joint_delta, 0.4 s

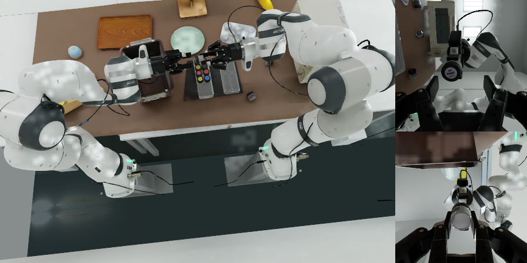R joints 14 -9 -1 -149 93 96 41, 363 -64 229, -9 99 -6, -100 -9 3, 33. L joints -53 -14 19 -152 -115 114 56, 353 -10 244, 7 -100 1, 0 1 100, 71. Camera -209 7 1086, 28 -2 -96, -10 -99 -1

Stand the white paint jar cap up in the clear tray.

R518499507498544488474467 L497497504500501506499501
